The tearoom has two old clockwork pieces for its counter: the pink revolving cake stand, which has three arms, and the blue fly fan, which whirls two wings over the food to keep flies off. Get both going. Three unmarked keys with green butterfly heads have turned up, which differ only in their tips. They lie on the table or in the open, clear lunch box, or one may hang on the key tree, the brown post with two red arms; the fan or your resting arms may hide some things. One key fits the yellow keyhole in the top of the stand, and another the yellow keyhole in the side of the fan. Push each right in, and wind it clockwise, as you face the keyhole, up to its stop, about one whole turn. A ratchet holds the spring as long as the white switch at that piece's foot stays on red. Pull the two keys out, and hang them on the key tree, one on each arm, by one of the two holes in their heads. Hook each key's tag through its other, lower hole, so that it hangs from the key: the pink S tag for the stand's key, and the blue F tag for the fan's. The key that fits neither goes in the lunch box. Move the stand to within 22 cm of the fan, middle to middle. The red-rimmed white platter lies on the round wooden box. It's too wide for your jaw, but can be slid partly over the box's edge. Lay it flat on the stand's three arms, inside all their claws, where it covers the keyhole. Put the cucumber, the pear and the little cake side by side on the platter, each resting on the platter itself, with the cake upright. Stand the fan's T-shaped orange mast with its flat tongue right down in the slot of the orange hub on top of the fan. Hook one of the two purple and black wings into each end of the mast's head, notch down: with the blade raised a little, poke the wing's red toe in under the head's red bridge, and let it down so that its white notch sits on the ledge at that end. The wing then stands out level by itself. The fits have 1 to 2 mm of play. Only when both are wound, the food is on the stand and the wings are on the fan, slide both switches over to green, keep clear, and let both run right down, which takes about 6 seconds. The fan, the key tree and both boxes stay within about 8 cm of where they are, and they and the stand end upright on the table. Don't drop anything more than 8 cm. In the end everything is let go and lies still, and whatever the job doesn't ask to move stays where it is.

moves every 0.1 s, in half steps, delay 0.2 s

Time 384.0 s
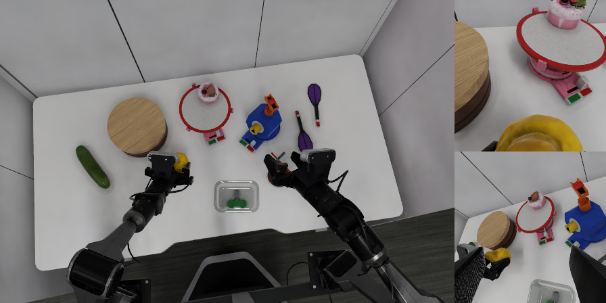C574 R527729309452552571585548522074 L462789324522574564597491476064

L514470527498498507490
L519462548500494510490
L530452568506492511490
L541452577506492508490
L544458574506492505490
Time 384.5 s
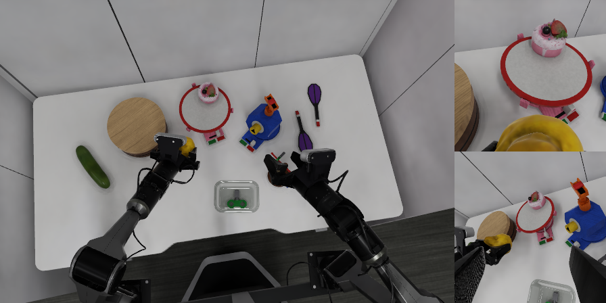C574 R527729309452552571585548522074 L467781335520574565597495476064

L537470558504494505490
L540480555504494505490
L544482557504492505490
L543484553504492502490
L547486552504492502490
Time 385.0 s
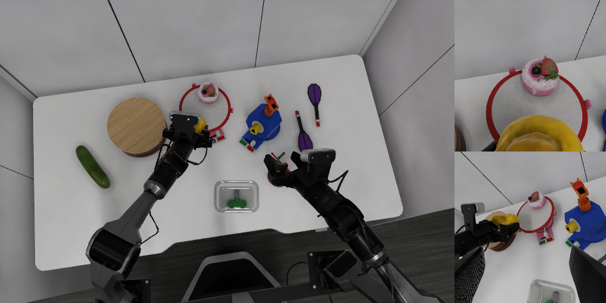C574 R527729309452552571585548522074 L476776349515571569598499480064

L550490555505492504490
L541492544504492502490
L538498536504492502490
L533500533504492502490
L524498525503494500490
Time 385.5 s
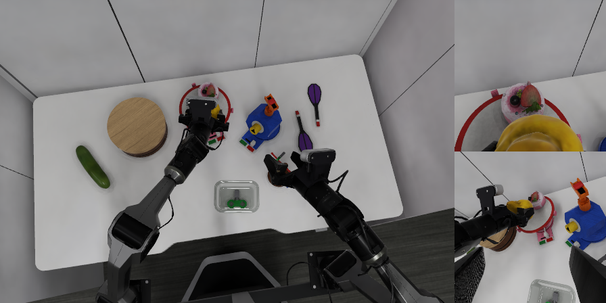C574 R527729309452552571585548522074 L486776360511569572599500484064

L515506513
L508512507501496502490
L505508504
L504508502
L504506499
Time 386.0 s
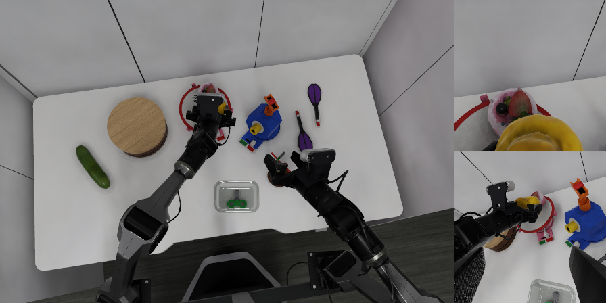C574 R527729309452552571585548522074 L489780363509568572599501487064

L503506500
L504508499
L504510499
L503512498
L503512498
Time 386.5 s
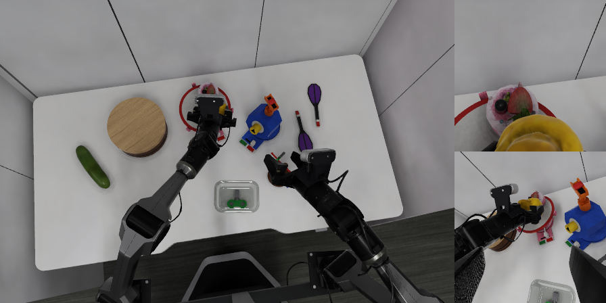C574 R527729309452552571585548522074 L489782364508568573599501488064

L503506498
L503500498
L503496498
L503494498
L503494498
